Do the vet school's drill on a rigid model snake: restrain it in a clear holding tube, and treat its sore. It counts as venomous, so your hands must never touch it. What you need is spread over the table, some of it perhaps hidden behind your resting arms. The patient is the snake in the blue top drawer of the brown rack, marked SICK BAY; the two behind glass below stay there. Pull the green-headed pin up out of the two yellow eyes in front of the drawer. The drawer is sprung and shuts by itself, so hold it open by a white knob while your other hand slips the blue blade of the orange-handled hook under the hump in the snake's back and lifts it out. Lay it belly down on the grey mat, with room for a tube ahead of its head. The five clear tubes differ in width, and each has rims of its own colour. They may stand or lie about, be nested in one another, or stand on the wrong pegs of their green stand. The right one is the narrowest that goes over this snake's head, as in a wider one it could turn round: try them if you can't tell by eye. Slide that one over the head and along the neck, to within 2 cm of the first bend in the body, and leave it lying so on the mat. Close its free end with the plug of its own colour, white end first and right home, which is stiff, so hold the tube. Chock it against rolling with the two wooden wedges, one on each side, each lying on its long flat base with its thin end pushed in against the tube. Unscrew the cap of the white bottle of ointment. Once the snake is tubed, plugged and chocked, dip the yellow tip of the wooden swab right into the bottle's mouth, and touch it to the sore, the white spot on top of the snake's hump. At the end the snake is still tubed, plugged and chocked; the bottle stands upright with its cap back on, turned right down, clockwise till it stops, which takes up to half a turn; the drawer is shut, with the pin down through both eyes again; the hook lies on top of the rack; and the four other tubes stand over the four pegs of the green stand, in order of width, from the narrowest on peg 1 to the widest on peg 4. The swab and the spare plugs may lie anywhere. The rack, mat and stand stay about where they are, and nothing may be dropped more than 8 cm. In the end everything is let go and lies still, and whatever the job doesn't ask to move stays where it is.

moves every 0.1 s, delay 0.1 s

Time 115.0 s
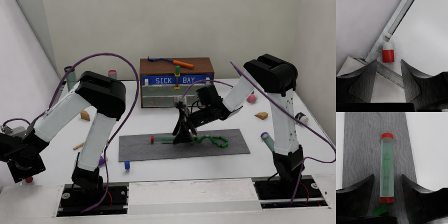C533 R504699510410543500501502600051 L385697460458567561581498558043

R495502500 L494516501497496500500
R496500501 L495515501497496500500
R498499501 L497513499497497500500
L499510498497497500500
L501509497497497500500
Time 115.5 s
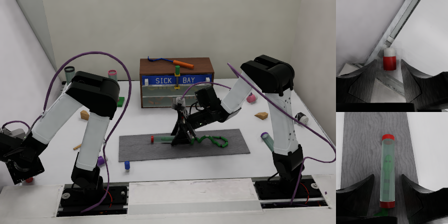C533 R503700509409543500500501600051 L383700461457568560581498559043

L502508497497497500500
L503508497498497500500
L503508498498497500500
L503507498
L500503499
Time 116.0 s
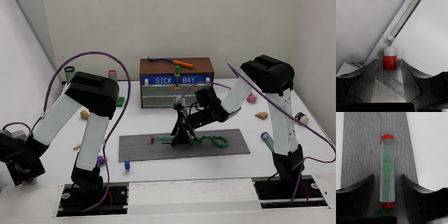C533 R503700510409543500501502600051 L383702461456568559580499560043

L501502498
L502502498
L502502498
L502503498
L502503498
